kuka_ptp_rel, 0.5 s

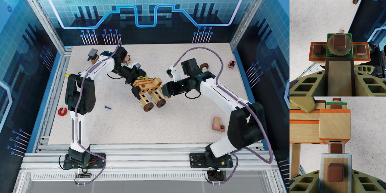R joints 20 87 63 -35 -36 4, 305 -89 159, 18 70 -69, 49 -68 -55, 31. L joints -21 124 102 -59 65 -33, 357 9 163, -26 -87 -42, 27 -49 83, 31. Camera -165 -2 933, 49 1 -87, -1 -100 -2

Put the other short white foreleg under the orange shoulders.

R: PTP_REL {A1 -0.03, A2 -0.02, A3 0.03, A4 0.43, A5 -0.01, A6 -0.19}
R: GRIP(17.8)
L: GRIP(17.7)
